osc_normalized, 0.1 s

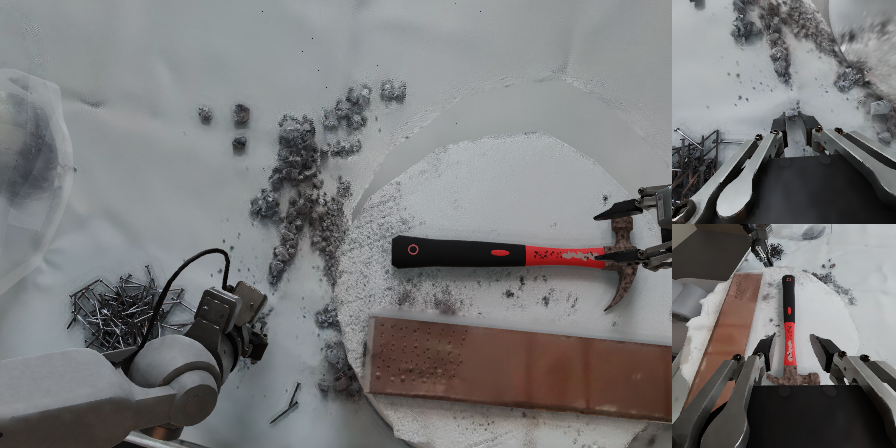R 504 -232 206, -12 69 -71, 98 17 0, 49. L 352 177 14, 40 -11 -91, -25 -97 0, 17. Camera 148 19 1288, 27 6 -96, 21 -98 0

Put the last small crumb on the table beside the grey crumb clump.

[0.000, 0.000, 0.000, 0.000, 0.000, 0.000, 0.01, 0.032, 0.017, 0.099, -0.002, 0.005, -0.002, 1.00]
